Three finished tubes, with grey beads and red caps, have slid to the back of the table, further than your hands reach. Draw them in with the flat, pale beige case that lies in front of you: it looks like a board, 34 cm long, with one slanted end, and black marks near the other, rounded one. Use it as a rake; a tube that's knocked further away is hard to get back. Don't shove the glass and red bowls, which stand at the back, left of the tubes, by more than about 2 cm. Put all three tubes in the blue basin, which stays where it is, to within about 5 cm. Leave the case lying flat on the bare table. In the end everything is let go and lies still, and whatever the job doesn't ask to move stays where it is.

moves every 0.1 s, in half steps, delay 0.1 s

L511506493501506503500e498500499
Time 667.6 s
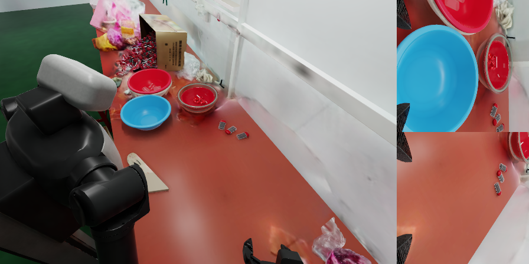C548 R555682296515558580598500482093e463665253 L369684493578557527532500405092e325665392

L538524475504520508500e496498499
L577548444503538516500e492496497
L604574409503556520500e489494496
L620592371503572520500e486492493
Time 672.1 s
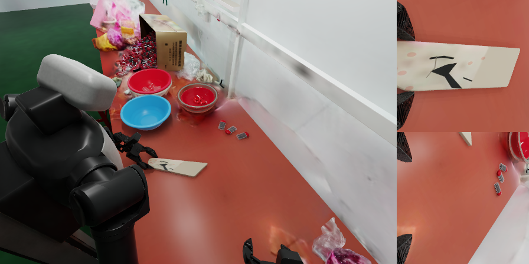C548 R555682296515558580598500482093e463665253 L441740406573568490485501401067e333672357

L576492470499466497490
L578492472499464497490e549508458
L578492472497464497490e548506466
L577490474499466496490
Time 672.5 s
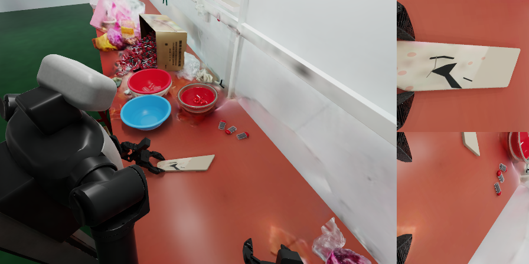C548 R555682296515558580598500482093e463665253 L455740402573568510512501401067e342673348

L580492473499466496490
L578496472497466497490e539516522
L576494476498468499490e540520542
L576494478502468501490
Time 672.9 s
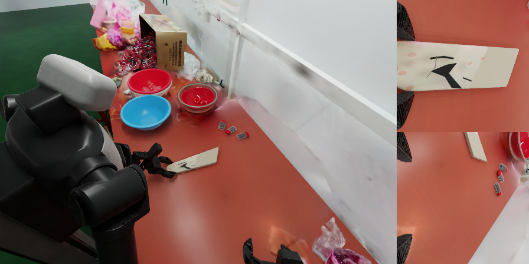C548 R555682296515558580598500482093e463665253 L470740398568567529539500408067e352675347

L571494480503472499490
L551494482501484498490
L539496491501486498490
L537500492501484498490
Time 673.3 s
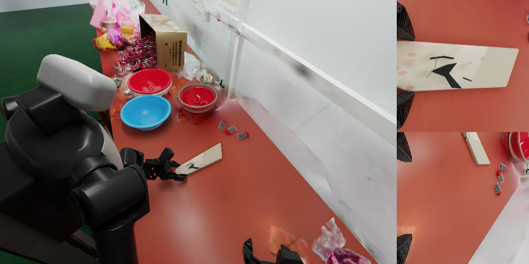C548 R555682296515558580598500482093e463665253 L481740395561567541555500417067e360678354

L535500491500488500490
L525500494500494500490e523506536
L522498497503496499490
L518502498503494499490
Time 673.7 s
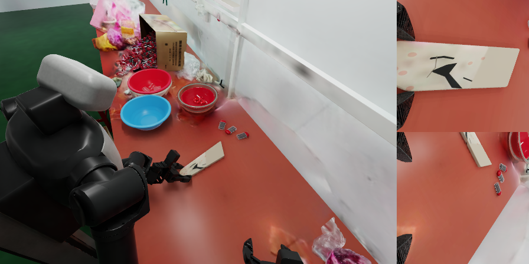C548 R555682296515558580598500482093e463665253 L486740393558567546562500422067e366679360

L517502493e520502522
L516500497500496500490e517502525
L513500500
L513500498502496501490
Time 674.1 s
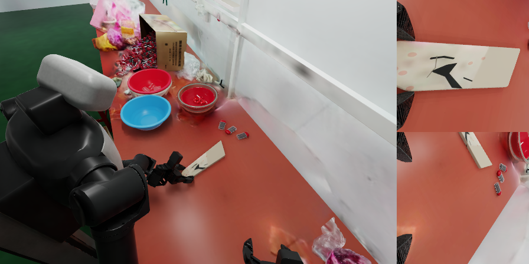C548 R555682296515558580598500482093e463665253 L489741393556567548565500424067e369679364

L514500496
L511500498501498498490
L506500500e505500521
Le504500518
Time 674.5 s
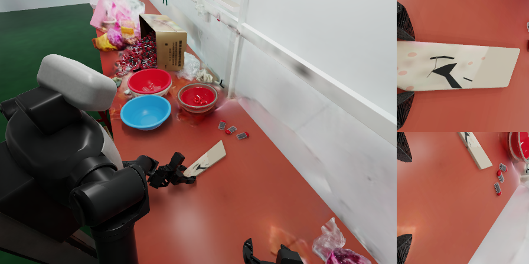C548 R555682296515558580598500482093e463665253 L491741392555567550567500426067e372679365

hold
hold
hold
L500500500500500500520
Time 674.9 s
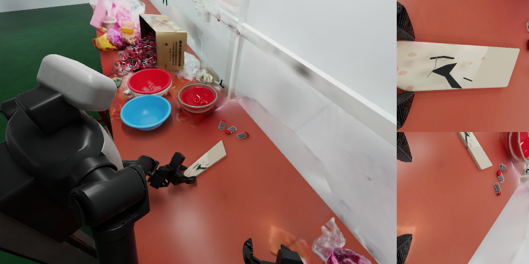C548 R555682296515558580598500482093e463665253 L491741392555567550567500426067e372679367

L500500500500500500520
L500500500500500500517
L500500500500500500508
hold
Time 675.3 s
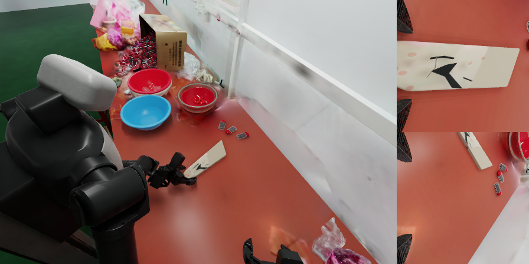C548 R555682296515558580598500482093e463665253 L491741392555567550567500426084e372679367

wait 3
L498498499
L498494499
L497470503500502500500
L495448509500504500500e489500549
